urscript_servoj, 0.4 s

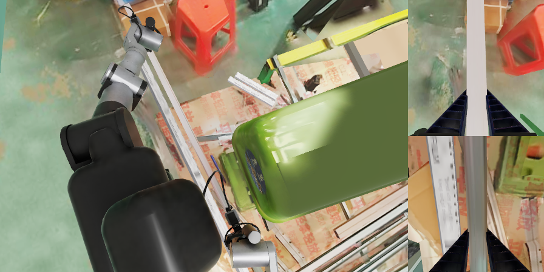R joints -29 -58 52 -130 -48 84 -113, 215 -183 79, 0 13 -99, 100 4 0, 28. L joints -15 43 38 -33 12 50 42, 174 732 -15, -1 46 -89, 100 4 1, 28. Camera 156 15 1157, 8 18 -98, 92 -40 0
servoj([-0.5039, -1.0148, 0.9105, -2.2762, -0.8367, 1.4681, -1.9643]) # right
rq_move(186) # right
servoj([-0.2600, 0.7444, 0.6590, -0.5820, 0.2054, 0.8803, 0.7327]) # left
rq_move(185) # left

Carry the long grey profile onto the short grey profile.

servoj([-0.5005, -1.0056, 0.9170, -2.2611, -0.8272, 1.4558, -1.9711]) # right
rq_move(255) # right
servoj([-0.2945, 0.7607, 0.6519, -0.5042, 0.1998, 0.8365, 0.7392]) # left
rq_move(255) # left
